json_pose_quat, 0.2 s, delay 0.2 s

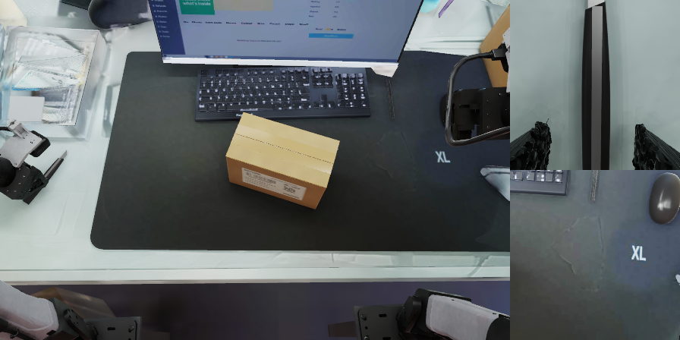R 278 -353 314, 48 -1 -87, 1 -100 1, 94. L 326 440 28, 25 -18 -95, -55 -84 1, 43. Camera -5 -3 813, 39 -3 -92, -5 -100 1
{"right": {"position": [0.278, -0.353, 0.314], "rotation": [0.005, 0.968, 0.006, 0.250], "gripper": 0.094}, "left": {"position": [0.326, 0.440, 0.028], "rotation": [0.049, 0.946, -0.283, 0.148], "gripper": 0.043}}

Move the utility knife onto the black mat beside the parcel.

{"left": {"position": [0.325, 0.438, 0.011], "rotation": [0.045, 0.947, -0.279, 0.151], "gripper": 0.042}}
